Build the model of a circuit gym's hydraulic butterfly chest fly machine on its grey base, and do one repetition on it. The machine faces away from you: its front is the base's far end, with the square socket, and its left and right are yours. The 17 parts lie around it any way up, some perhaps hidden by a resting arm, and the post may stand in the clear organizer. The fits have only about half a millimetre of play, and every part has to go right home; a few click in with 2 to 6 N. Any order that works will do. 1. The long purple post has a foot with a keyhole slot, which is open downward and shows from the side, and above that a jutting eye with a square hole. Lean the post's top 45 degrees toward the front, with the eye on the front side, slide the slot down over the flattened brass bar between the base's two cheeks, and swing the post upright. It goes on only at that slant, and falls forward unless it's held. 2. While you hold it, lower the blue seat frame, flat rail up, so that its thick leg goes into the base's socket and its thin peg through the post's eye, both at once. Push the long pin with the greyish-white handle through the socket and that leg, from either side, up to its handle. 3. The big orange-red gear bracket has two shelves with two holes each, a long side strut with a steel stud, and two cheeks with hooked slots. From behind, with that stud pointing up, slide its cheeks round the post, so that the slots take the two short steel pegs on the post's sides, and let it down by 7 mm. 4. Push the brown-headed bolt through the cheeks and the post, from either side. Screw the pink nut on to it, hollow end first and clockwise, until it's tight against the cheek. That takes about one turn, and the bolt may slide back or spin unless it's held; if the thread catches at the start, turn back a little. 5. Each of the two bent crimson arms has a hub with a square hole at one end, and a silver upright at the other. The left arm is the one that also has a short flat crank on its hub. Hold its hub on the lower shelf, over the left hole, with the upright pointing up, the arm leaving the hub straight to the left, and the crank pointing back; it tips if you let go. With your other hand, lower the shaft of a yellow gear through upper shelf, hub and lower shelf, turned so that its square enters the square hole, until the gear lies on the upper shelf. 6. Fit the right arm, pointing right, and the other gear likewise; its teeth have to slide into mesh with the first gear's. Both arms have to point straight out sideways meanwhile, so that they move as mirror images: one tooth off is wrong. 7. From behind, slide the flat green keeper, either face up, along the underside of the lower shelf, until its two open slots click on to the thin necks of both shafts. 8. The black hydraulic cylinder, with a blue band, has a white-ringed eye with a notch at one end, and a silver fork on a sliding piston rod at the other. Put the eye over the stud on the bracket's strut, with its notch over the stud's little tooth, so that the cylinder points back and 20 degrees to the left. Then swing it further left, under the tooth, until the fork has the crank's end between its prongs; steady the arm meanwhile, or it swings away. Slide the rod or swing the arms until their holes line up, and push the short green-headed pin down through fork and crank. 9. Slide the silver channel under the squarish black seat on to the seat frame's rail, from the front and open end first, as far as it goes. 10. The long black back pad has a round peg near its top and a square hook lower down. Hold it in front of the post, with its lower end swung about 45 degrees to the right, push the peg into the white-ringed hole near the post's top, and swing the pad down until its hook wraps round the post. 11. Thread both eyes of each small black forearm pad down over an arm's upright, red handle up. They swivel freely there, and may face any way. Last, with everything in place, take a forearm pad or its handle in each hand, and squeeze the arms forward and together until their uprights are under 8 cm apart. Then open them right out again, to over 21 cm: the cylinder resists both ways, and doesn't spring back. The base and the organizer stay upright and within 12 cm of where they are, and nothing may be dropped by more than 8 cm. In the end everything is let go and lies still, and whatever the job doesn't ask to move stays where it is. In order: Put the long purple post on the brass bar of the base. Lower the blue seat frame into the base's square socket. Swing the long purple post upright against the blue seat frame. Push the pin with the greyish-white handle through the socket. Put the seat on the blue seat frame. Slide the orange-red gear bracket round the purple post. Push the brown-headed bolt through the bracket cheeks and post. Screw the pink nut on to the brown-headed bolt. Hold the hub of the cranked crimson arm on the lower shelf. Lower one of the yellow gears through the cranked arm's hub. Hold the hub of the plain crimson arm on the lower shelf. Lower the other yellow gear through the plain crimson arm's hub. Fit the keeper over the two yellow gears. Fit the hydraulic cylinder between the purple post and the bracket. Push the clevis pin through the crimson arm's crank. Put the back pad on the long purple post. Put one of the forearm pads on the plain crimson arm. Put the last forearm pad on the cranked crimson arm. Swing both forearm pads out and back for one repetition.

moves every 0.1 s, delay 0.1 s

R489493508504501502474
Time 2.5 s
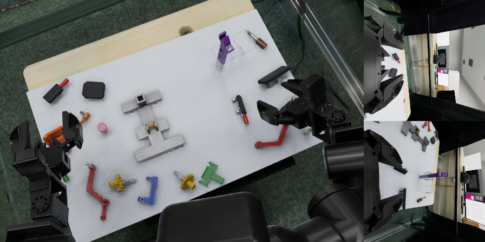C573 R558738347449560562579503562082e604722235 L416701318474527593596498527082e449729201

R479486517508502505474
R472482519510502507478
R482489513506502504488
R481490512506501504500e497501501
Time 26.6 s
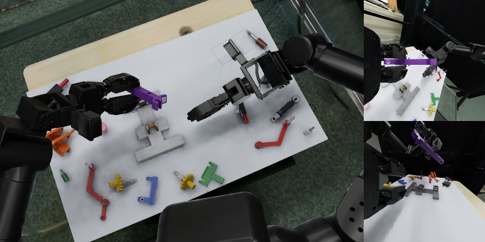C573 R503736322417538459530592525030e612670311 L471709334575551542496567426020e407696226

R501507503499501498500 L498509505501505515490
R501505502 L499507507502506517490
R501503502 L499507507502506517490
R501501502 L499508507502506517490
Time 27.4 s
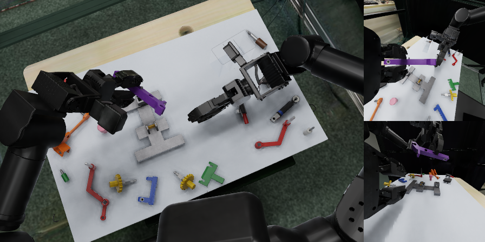C573 R504738323418540459533592523030e610671312 L469716338549580535456558431020e409689239

L499507506504505517490
L499508505504505518490
L500508505505506517490
L500508506505505517490
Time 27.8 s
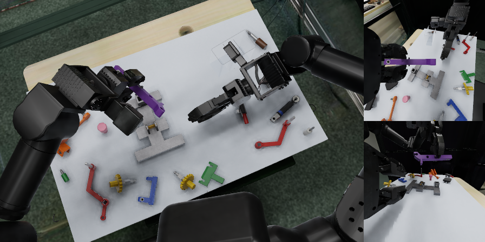C573 R504739323418540459533592523030e610671312 L467720341530588537438548438020e411686244

L499508506505504517490
L500507505506505517490
L499508505506505517490
L499508505506505517490
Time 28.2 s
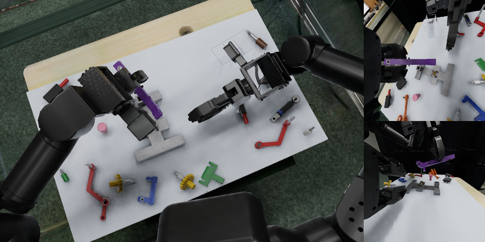C573 R504739323418540459533592523030e610671312 L466723343510590543424535445020e413685247

L500508505507505517490
L500508505507504516490
L500509505507504516490
L499508505507504516490
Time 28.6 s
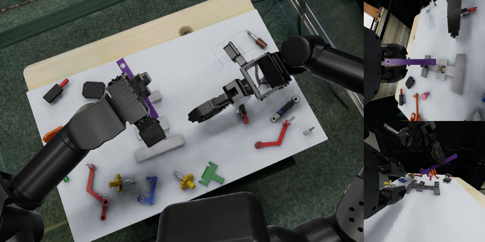C573 R504739323418540459533592523030e610671312 L465727346492585552414520453020e415685250

L499508505508505516490e503496505
L499508505508505516490e502497504
L498508505508504516490
L501508500505502509490
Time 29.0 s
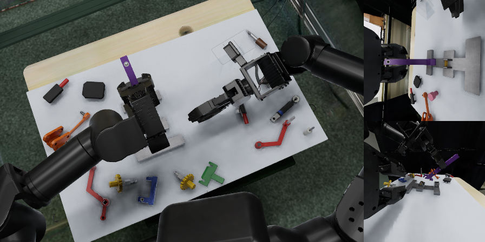C573 R504739323418540459533592523030e610671312 L464729348476575562409504460020e416685252

L504508495
L502507494
L501506495
L500505495
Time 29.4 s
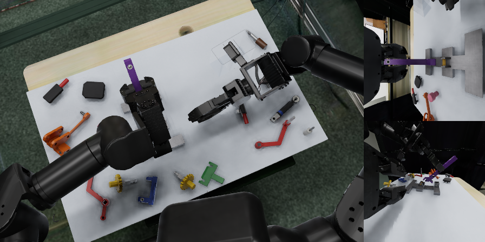C573 R504739323418540459533592523030e610671312 L465732347473572565408501461020e417686251

L500505495
L500505496
L500504497e498496501
L500502498e498495501
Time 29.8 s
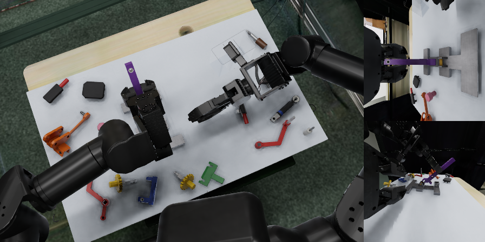C573 R504739323418540459533592523030e610671312 L466734346473572564408501461020e417687251

hold
hold
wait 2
L499502498
L500505496501499501490
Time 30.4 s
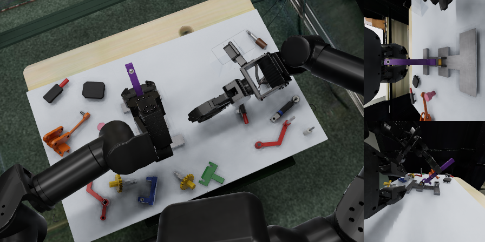C573 R504739323418540459533592523030e610671312 L466734345473572564408501461020e416686251

L500505496
L502505496
L502503497
L502504496
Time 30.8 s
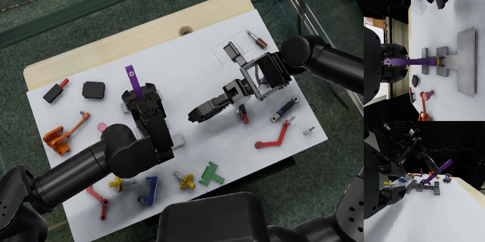C573 R504739323418540459533592523030e610671312 L466735344472571565408500460020e416687250

L501505496
L501505496
L501505496
L501504497e499497501
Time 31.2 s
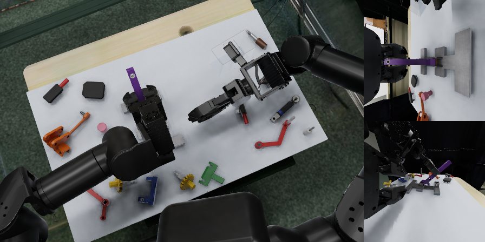C573 R504739323418540459533592523030e610671312 L467736343472571565408501460020e416688250

L500503498e499496501
hold
hold
hold
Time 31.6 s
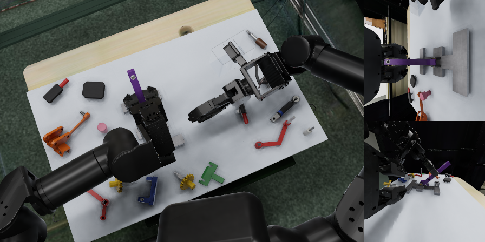C573 R504739323418540459533592523030e610671312 L467737342472571565408500460020e416687250

hold
L500502498
L501503497501500501490
L501503496
L501504496
L501504497
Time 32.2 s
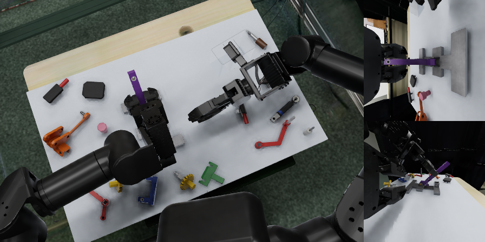C573 R504739323418540459533592523030e610671312 L467738342472570566408500461020e416688250

L501504497
L500503498
hold
hold
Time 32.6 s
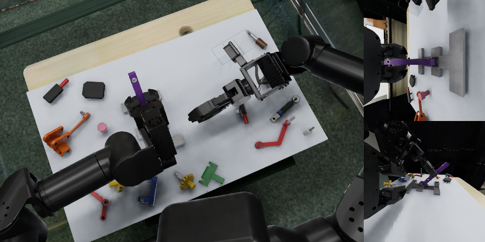C573 R504739323418540459533592523030e610671312 L468738341472570566408500460020e416688249

hold
L500504500497500499490
L499507500494500498490
L499506500495500499490
L499504501496500499490
L499503502496500499490
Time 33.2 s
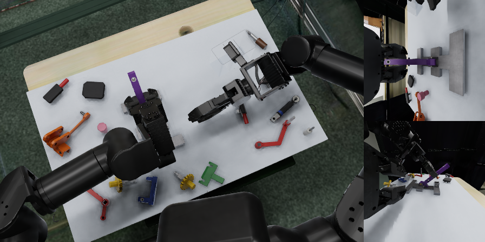C573 R504739323418540459533592523030e610671312 L467740342473574562408500460020e416687250

L499502501498500500514
L499500500499500500511
L500500500500500500509
hold
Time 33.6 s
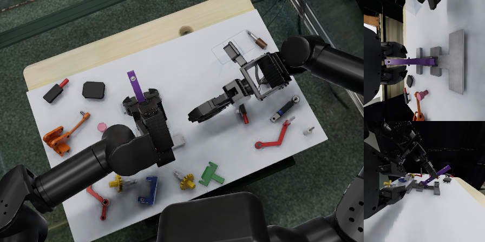C573 R504739323418540459533592523030e610671312 L467740342474576560408500460028e417687251

hold
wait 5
Le499495502
Le499495502
hold
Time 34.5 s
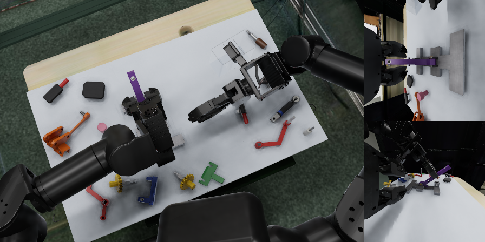C573 R504739323418540459533592523030e610671312 L467740342474576560408500460030e417686251

hold
hold
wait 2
R496501495504494500521 L502492494
R493503490509488500521 L505485488
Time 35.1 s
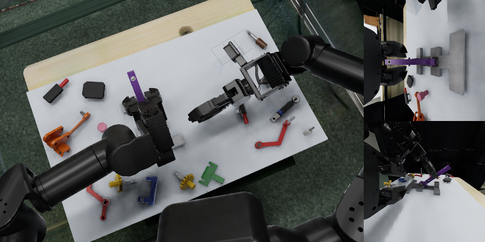C573 R504739322419541459533591525032e610671312 L467740341474576560408500460030e416686251

R489499487511485502515 L506481487
R490499486511485503506 L506480487
R491499487508487503500 L489487487
R492499490507489502500 L473495488e477487480
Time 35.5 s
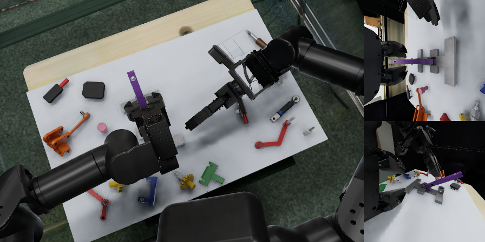C573 R501741317427546450524587544050e605671315 L469734335474576560408500461030e414684249

R493499492507490502500 L465499488e475485476
R493499491507489503500 L466499487
R493500490507489503500 L466500486
R493499490506490502500 L467500486
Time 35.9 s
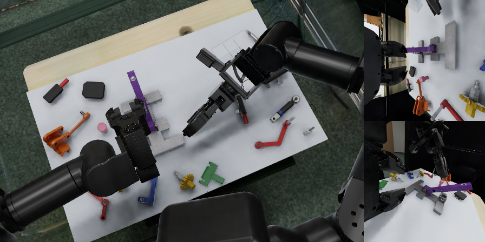C573 R499741314434549444514582556050e601670317 L456733330474576560408500460030e405679240

R494500491506490502500 L467499487
R493500491507489503500 L466498487
R494500490506490502500 L466498487
R494500490506490502500 L467498487
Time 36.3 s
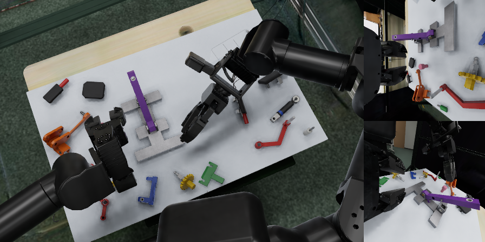C573 R497742311441553439503576565050e597670318 L443733324474576560408500460030e398675227

R494501491506489503500 L466498487
R494501491506489503500 L467498488
R494501491506489502500 L466498487
R494500490506489502500 L466498487
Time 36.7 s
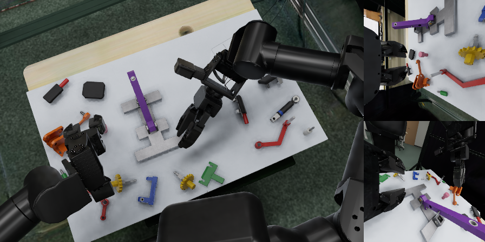C573 R495742307448557436490570571050e594669320 L430733318474576560408500461030e394671214

R494500490506490503500 L466498487
R495501490506489503500 L466497487
R495501490507487503500 L465498487
R495500491506490502500 L471498490
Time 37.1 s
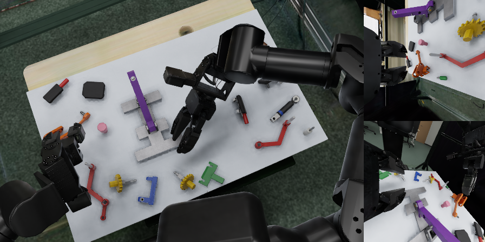C573 R493743304457561434475562574050e590668321 L417733313475576560408501461030e392666203

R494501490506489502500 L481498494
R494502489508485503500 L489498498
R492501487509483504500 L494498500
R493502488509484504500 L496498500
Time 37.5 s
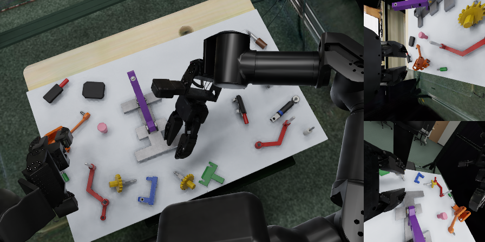C573 R490744300466567434459552574050e584667322 L411733310474576560408500460030e392664197

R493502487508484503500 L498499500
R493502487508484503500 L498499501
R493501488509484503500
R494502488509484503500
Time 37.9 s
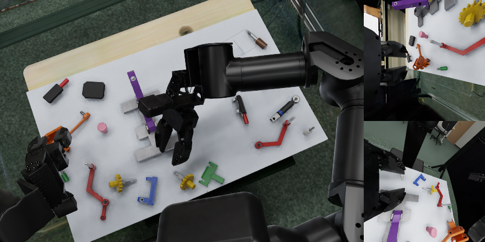C573 R487745295478574437440540569050e578665324 L410733310474576560408500460030e392664197

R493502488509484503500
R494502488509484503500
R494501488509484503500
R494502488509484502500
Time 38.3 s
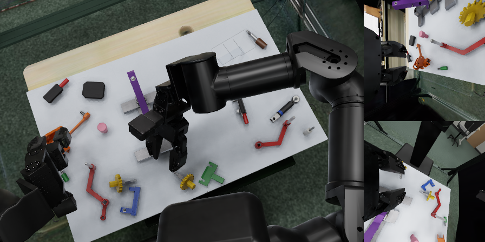C573 R484746291488582444423528558050e571662324 L410733310474576560408500460030e392664197

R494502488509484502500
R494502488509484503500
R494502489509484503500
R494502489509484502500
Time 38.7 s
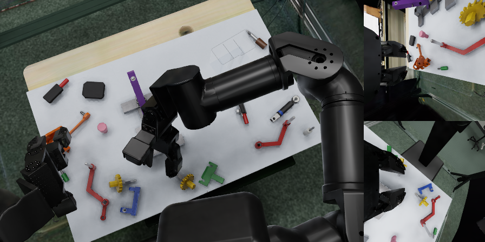C573 R481747287496588454411518541050e563659324 L410733310474576560408500460030e392664197

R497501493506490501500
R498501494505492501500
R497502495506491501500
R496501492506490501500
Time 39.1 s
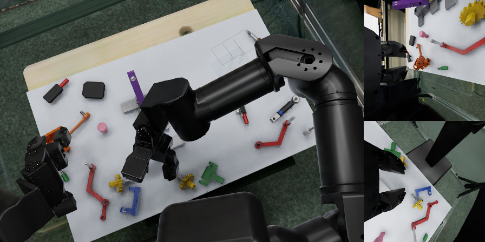C573 R480748284500593462405512528050e558657323 L410733310474576560408500460030e392664197

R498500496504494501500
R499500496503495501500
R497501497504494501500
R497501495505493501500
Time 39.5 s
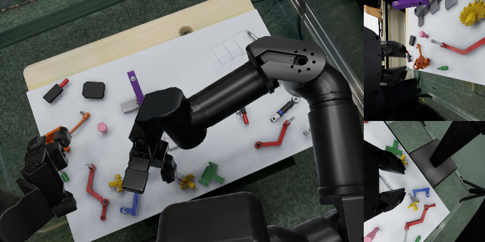C573 R479748282502595468402509520050e554655323 L410733310474576560408500460030e392664197

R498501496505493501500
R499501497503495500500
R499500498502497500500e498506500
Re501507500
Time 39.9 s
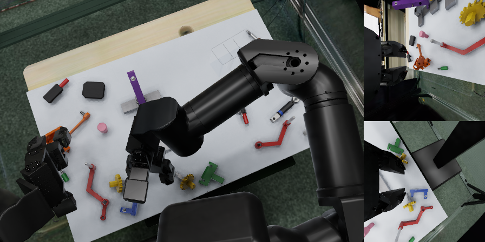C573 R478749281503596474401507512050e551653322 L410733310474576560408500460030e392664197

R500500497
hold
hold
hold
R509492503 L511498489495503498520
